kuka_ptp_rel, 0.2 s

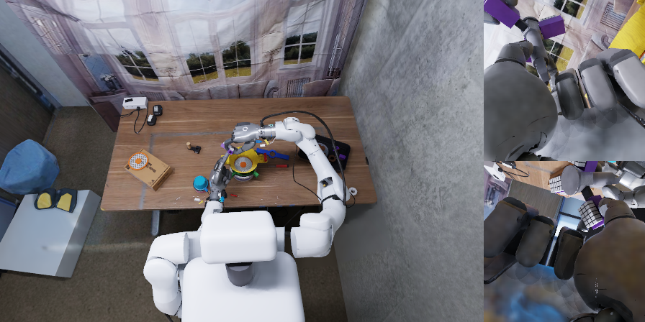R joints -19 -38 -31 -90 -12 59 42, 446 24 319, -5 47 -88, -39 -82 -41, 18, tips -47 -153 229, -47 -180 231, -17 -148 130, 6 -146 128, 25 -145 122. L joints 90 7 23 -123 -41 -8 16, 444 54 259, 55 -65 52, 67 -3 -74, 17, tips -75 152 217, -76 177 217, -37 148 124, -17 150 123, 3 155 118. Camera -130 -5 1335, 46 -2 -89, -5 -100 -1

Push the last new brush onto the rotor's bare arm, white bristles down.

R: PTP_REL {A1 0.37, A2 0.66, A3 -0.25, A4 1.63, A5 -0.81, A6 0.92, A7 -0.42}
R: GRIP(0.0)
L: PTP_REL {A1 -0.01, A2 -0.03, A3 -0.04, A4 0.07, A5 -0.02, A6 0.01, A7 -0.04}
L: GRIP(0.0)
